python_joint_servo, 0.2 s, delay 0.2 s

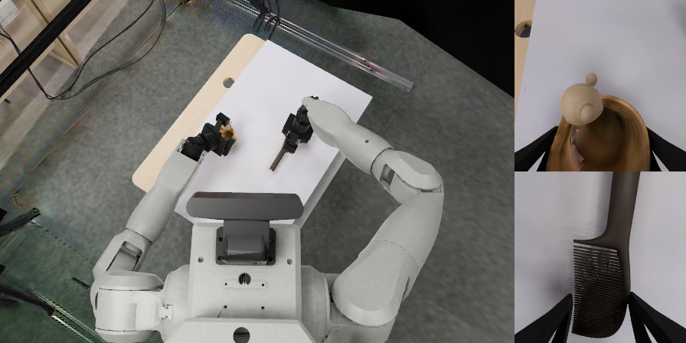R joints -57 -36 87 70 28 28 58, 608 -152 44, -4 16 -99, 41 90 13, 54. L joints 8 25 -28 -90 17 42 14, 603 101 66, 55 -42 -72, -60 -80 1, 76. Camera -12 -21 1445, 33 0 -94, 1 -100 0
right.servo_j([-0.991, -0.623, 1.518, 1.228, 0.489, 0.490, 1.015])
right.gripper.move(0.054)
left.servo_j([0.148, 0.445, -0.492, -1.574, 0.289, 0.727, 0.250])
left.gripper.move(0.076)

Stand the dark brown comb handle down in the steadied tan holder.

right.servo_j([-0.999, -0.689, 1.517, 1.341, 0.584, 0.485, 0.931])
right.gripper.move(0.041)
left.servo_j([0.257, 0.593, -0.641, -1.552, 0.254, 0.578, 0.531])
left.gripper.move(0.035)
